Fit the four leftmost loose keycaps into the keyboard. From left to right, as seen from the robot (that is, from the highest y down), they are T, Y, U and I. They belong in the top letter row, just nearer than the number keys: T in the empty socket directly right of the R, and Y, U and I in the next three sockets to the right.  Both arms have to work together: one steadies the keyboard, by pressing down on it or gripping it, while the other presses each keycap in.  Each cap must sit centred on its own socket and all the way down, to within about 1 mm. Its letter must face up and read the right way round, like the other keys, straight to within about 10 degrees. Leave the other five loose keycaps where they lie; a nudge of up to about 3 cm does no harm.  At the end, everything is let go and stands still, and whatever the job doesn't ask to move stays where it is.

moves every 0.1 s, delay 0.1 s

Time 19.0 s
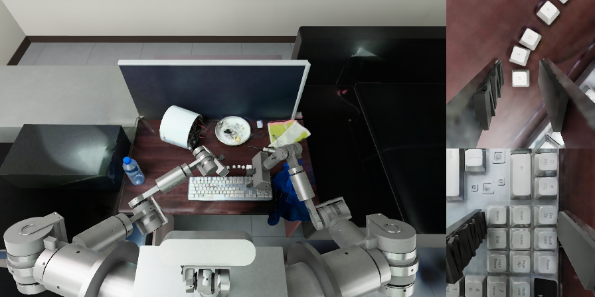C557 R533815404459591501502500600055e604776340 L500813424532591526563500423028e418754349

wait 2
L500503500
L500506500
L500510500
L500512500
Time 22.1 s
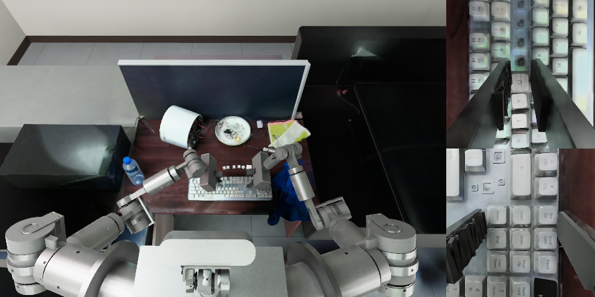C557 R533815404459591501502500600055e604776340 L497811398541591500500500400015e403760352

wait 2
L500501500
L500503500
L500505500
L500506500
L500505500
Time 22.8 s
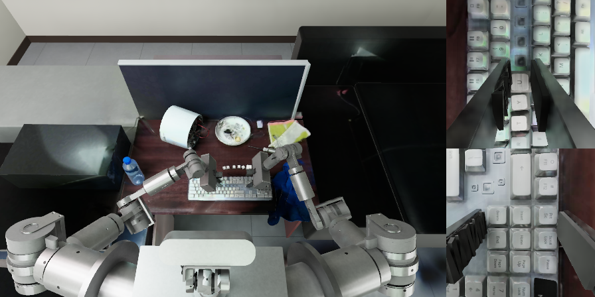C557 R533815404459591501502500600055e604776340 L498812399541591500501500400015e403760352

L500503500
L500501500500501500514
L500501500500501500505
L500500500500500500495
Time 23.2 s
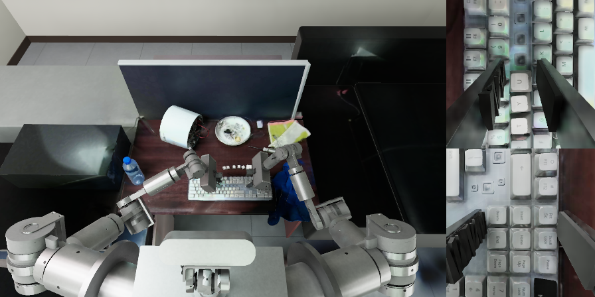C557 R533815404459591501502500600055e604776340 L497813399541591500500500400023e403760351

hold
hold
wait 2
L500496500
L500492500
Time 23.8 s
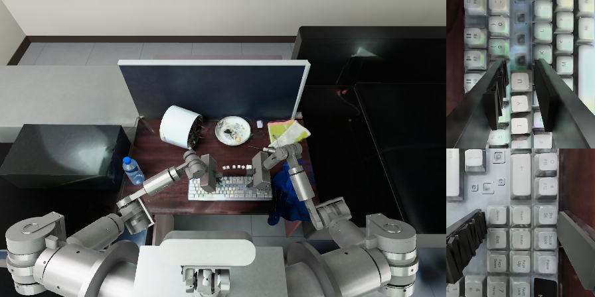C557 R533815404459591501502500600055e604776340 L497813399541591500500500400021e403760351

L501495501500500500480
L501498502500500500480
L500502501
L500504500
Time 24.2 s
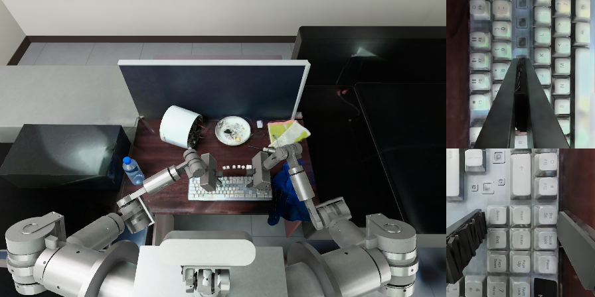C557 R533815404459591501502500600055e604776340 L498811399541591500500500400000e404760352

L500505500
L500505500
L500504499
L500503500
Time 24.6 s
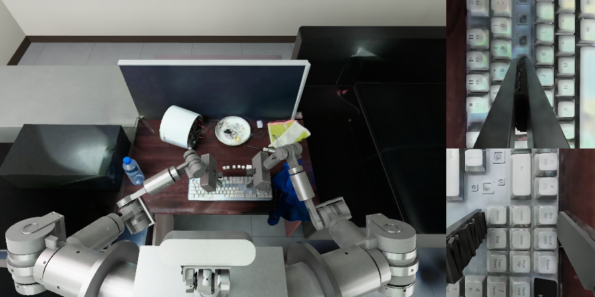C557 R533815404459591501502500600055e604776340 L498813399541591500500500400000e404760352

hold
hold
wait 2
L500496500
L500492500
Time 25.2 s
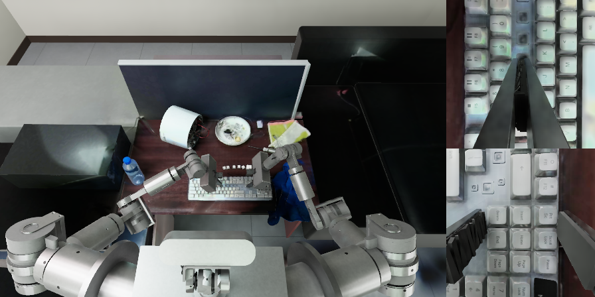C557 R533815404459591501502500600055e604776340 L498814399541591500500500400000e404760352

L503490512500496500527
L506490523500492500527
L509494533500488500509
L511499542500485500500
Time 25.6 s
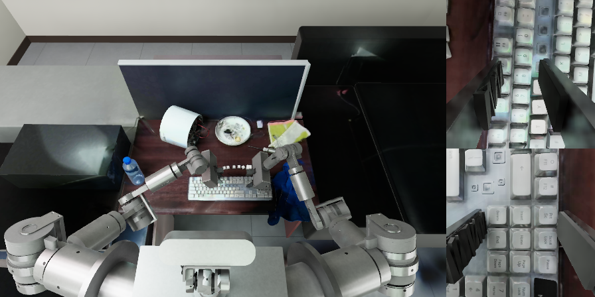C557 R533815404459591501502500600055e604776340 L499810406540591503509500400028e407756354

L511503543500485500500
L510506542500485500500
L508505530500489500500
L505504521500492500500
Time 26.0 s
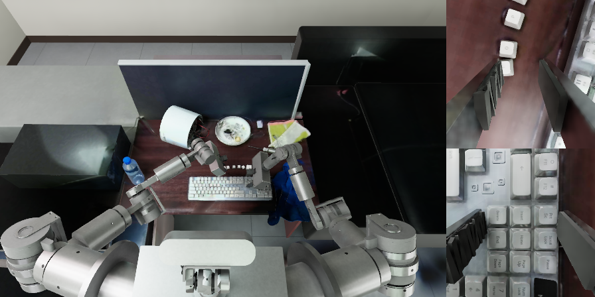C557 R533815404459591501502500600055e604776340 L504812424539591512530500405028e417745357

L503501510500496500500
hold
hold
hold
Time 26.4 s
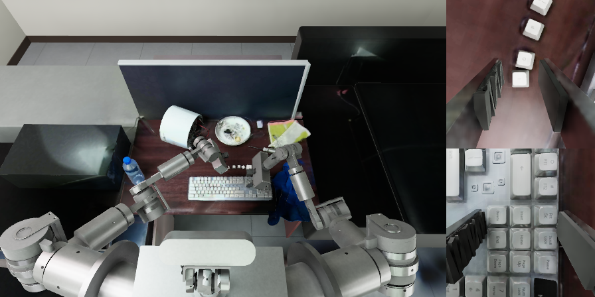C557 R533815404459591501502500600055e604776340 L505813427538591514535500406028e421741358

hold
L500503500
L500507500
L500510500
L500512500
L500511499
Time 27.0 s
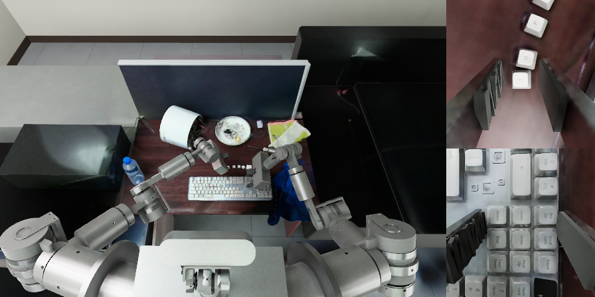C557 R533815404459591501502500600055e604776340 L505816428538591514535500406028e422741357

L500508499
L500505500
L500503500
L500501500500501500483
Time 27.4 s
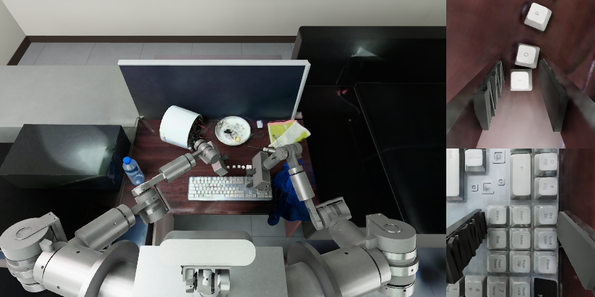C557 R533815404459591501502500600055e604776340 L505819428538591514535500406028e423740356

L500500500500501500483
L500500500500500500494
L500500500500500500495e496501502
L500500500500500500495
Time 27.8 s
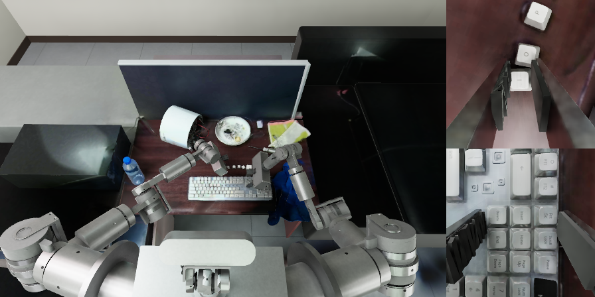C557 R533815404459591501502500600055e604776340 L505820427538591514535500406015e423740356

L499500500501500500495
L500495499500500500505
L500492499
L501485499
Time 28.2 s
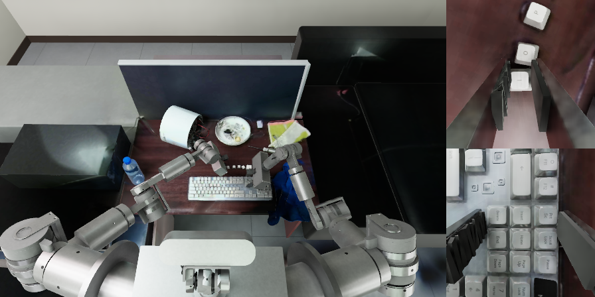C557 R533815404459591501502500600055e604776340 L505818427538591514535500406015e422741357

L500481498501501500500
L499483486501506500500
L498485474500509500500
L497494464500512500500
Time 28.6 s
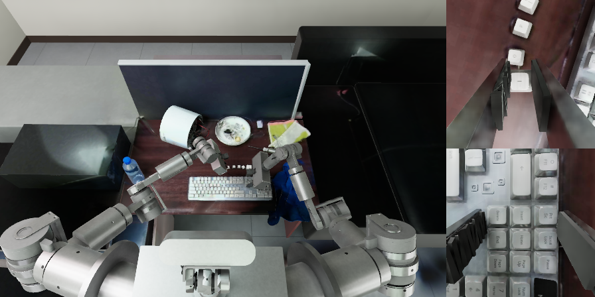C557 R533815404459591501502500600055e604776340 L505810423539591512529500404016e417744358

L496501457500514500500
L496505456499514500500
L497505456499514500500
L498505466500511500500
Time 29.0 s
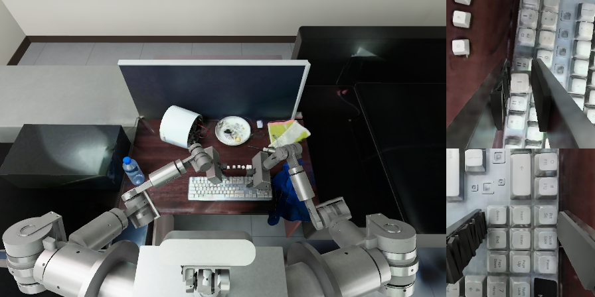C557 R533815404459591501502500600055e604776340 L503809407541591504510500400016e409753355

L499505476500508500500
L499503485500504500500
L500502493
L500503495
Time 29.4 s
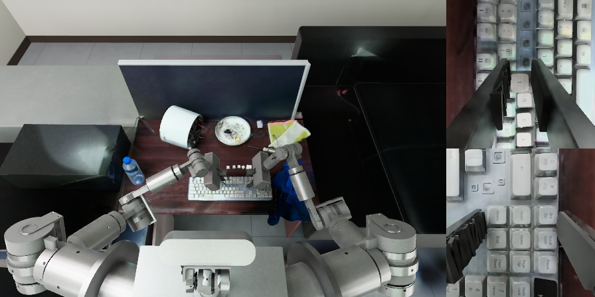C557 R533815404459591501502500600055e604776340 L502810400541591501501501400016e406757353

L500502495
L500502495
L501502495
L501501496
L500501498
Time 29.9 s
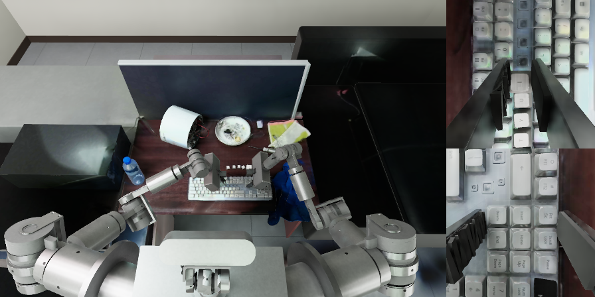C557 R533815404459591501502500600055e604776340 L502810399541591501501501400016e406757353

hold
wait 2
L500502499
L500504499
L500505500
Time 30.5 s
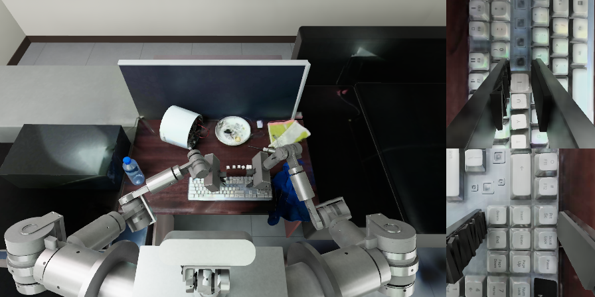C557 R533815404459591501502500600055e604776340 L502811398541591501501500400016e406757353

L500507500
L500506500
L499504500
L500501500500501500514
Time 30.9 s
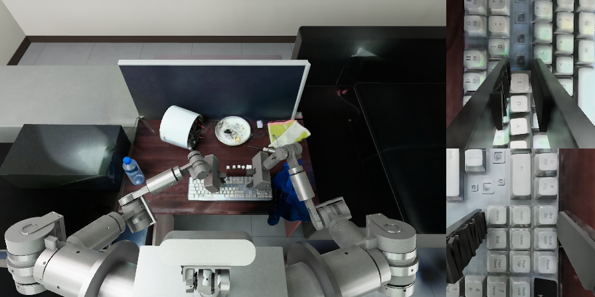C557 R533815404459591501502500600055e604776340 L502814398541591501501500400016e406758353

hold
L500500500500500500494
L500500500500500500490
hold
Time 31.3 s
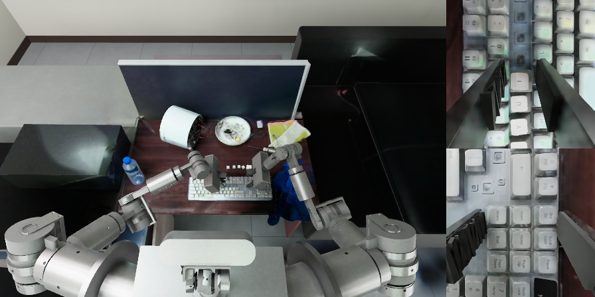C557 R533815404459591501502500600055e604776340 L502814398541591500500500400022e406758353

hold
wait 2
L500496500
L500491500
L500493501500500500480
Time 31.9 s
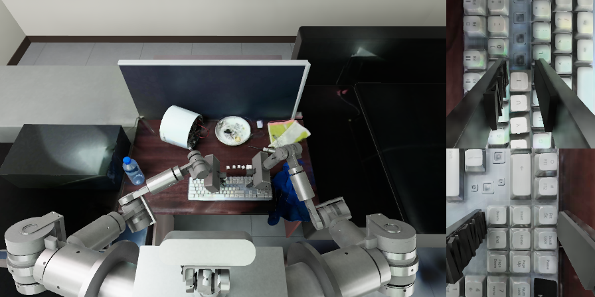C557 R533815404459591501502500600055e604776340 L502813398541591500500500400021e406757353

L501498502500500500480
L501502501
L500504500
L500505500
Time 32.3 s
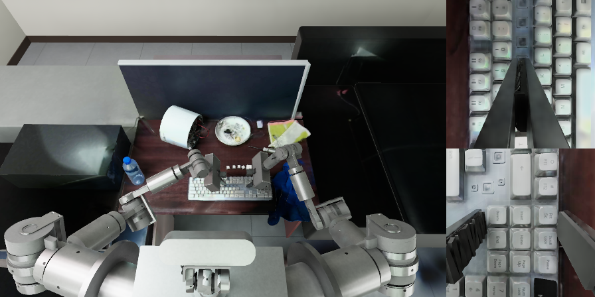C557 R533815404459591501502500600055e604776340 L502812399541591500500500400000e406757353

L500506500
L500504500
L500503500
hold
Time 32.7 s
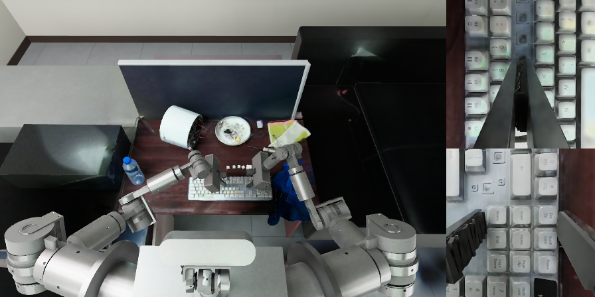C557 R533815404459591501502500600055e604776340 L502814399541591500500500400000e406757353

hold
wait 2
L500496500
L500492500
L496488500500500500520
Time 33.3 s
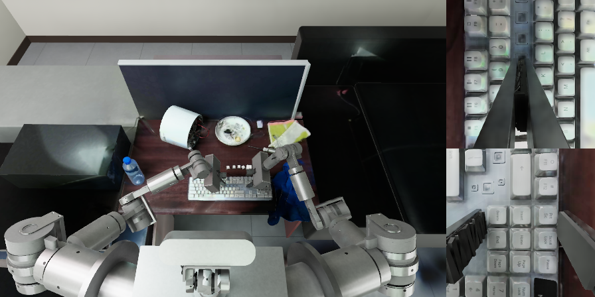C557 R533815404459591501502500600055e604776340 L502813399541591500500500400000e406757353

L491486500500500500520
L479487500500499500531
L470489500500499500525
L467494500500500500506
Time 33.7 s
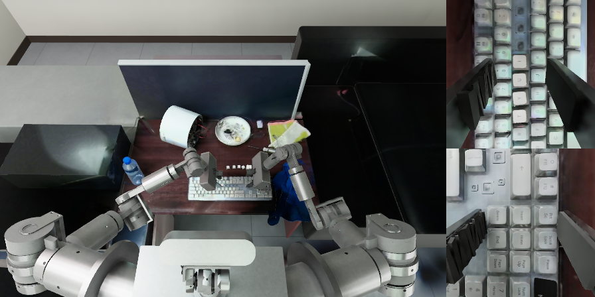C557 R533815404459591501502500600055e604776340 L496807398541591500500500400042e401758354

L466497500
L477499500
L487500501
L494500500
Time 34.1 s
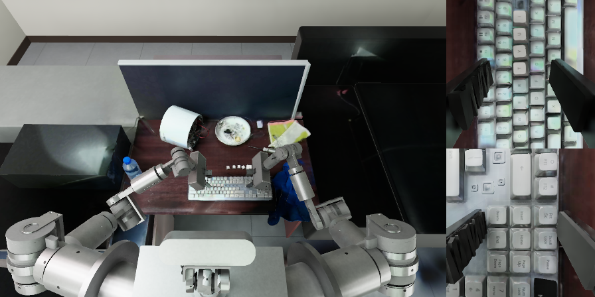C557 R533815404459591501502500600055e604776340 L484806398541591500500500400046e392762355

hold
hold
hold
R500500500500500500514 L500497500
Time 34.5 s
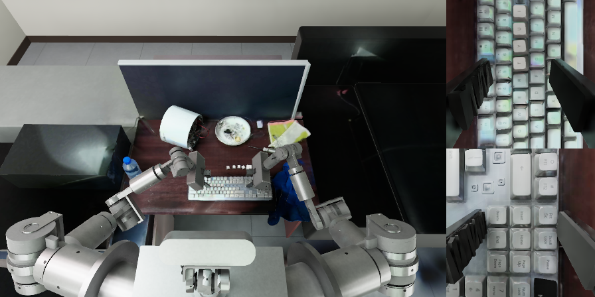C557 R533815404459591501502500600055e604776340 L483806398541591500500500400046e390762355

R500500500500500500509 L500495500
R500500500500500500505 L499490501
L498485501
R500494500 L497481501
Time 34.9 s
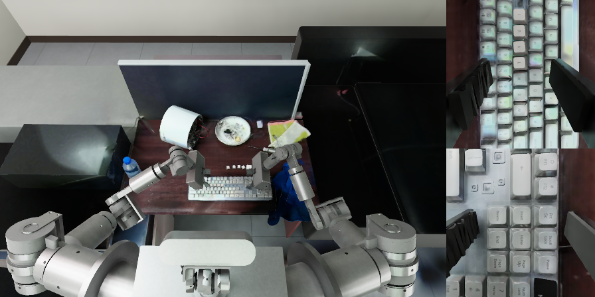C557 R533815404459591501502500600069e604776340 L483803398541591500500500400046e390761355

R501488499 L495479500
R502479497 L493479500
R503472495 L491479501
R506469490 L489479501
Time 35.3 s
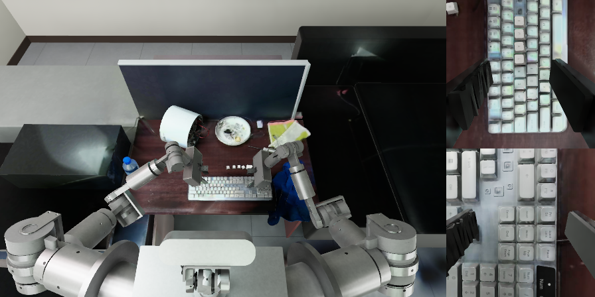C557 R534808402460592501502500600069e604775341 L480794398540591500500500400046e390759358

R509469486 L487480501
R511474483 L487484501e497500501
R513478480 L488486501e498501500
R511486484 L493491500
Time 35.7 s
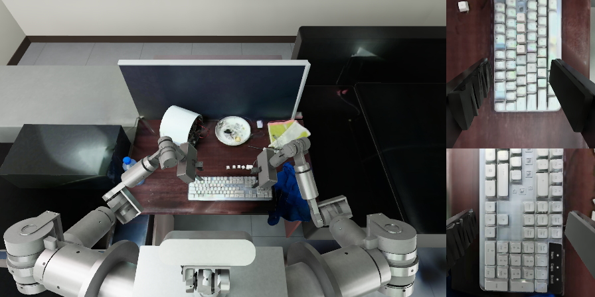C557 R538796395460591501501500600069e605774342 L475786399540591500500500400046e388758359

R507491489 L495495500
R503496494 L497497500
hold
hold
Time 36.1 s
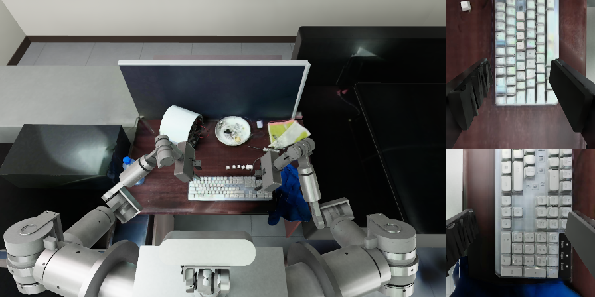C557 R541793391460591501502500600069e606775341 L473784398541591500500500400046e387758360

hold
hold
hold
hold
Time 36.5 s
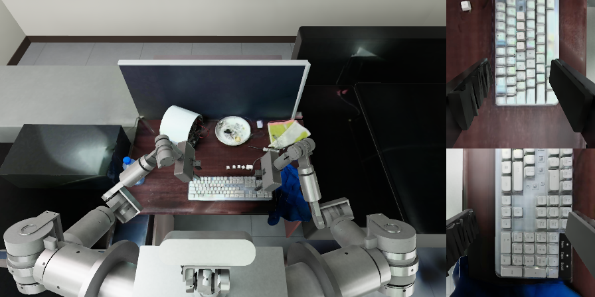C557 R541793391460591501502500600069e606775341 L473784399541591500500500400046e387758360

hold
hold
hold
hold
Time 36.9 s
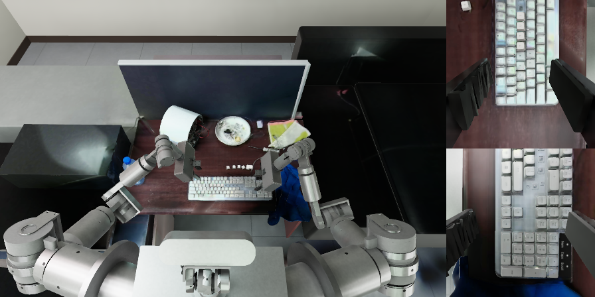C557 R541793391460591501502500600069e606775341 L473784399541591500500500400046e387758360

hold
hold
hold
hold
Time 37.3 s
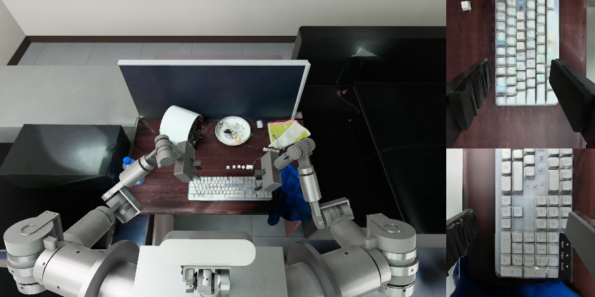C557 R541793391460591501502500600069e606775341 L473784399541591500500500400046e387758360

done
